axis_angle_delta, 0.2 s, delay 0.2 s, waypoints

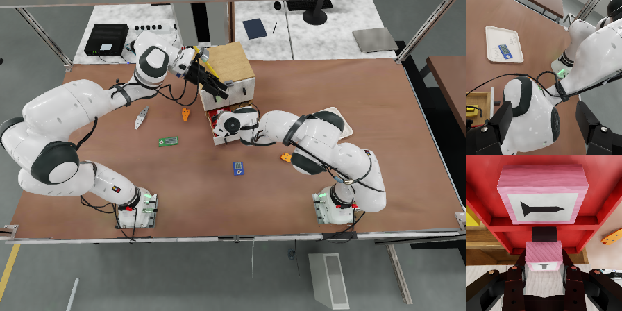R 472 74 117, 66 20 -72, -27 96 1, 41. L 324 29 485, -21 -81 -55, -90 -7 44, 76. Camera -274 -8 1192, 41 1 -91, -1 -100 -2

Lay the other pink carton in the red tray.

right position: 0.9 0.4 -0.6; rotation: -0.37 -0.84 0.39 1.1; gripper: 0.1
left position: 0.0 0.0 0.1; rotation: -0.45 -0.89 -0.05 0.4; gripper: 7.6
